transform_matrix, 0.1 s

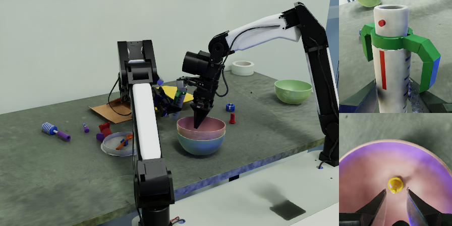R 271 -4 88, 2 26 -96, 69 -70 -18, 20. L 430 -31 87, -15 -91 -40, -95 24 -20, 33. Camera -640 667 592, 78 -49 -38, -53 -85 0
right matrix: 0.727 0.687 0.016 0.271 0.659 -0.704 0.264 -0.004 0.193 -0.181 -0.964 0.088; gripper: 0.020
left matrix: -0.278 -0.949 -0.145 0.430 -0.347 0.240 -0.907 -0.031 0.896 -0.202 -0.396 0.087; gripper: 0.033

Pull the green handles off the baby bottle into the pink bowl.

right matrix: 0.595 0.802 0.054 0.276 0.770 -0.588 0.250 -0.021 0.232 -0.107 -0.967 0.134; gripper: 0.022
left matrix: -0.279 -0.949 -0.145 0.430 -0.347 0.241 -0.906 -0.031 0.895 -0.202 -0.397 0.087; gripper: 0.000
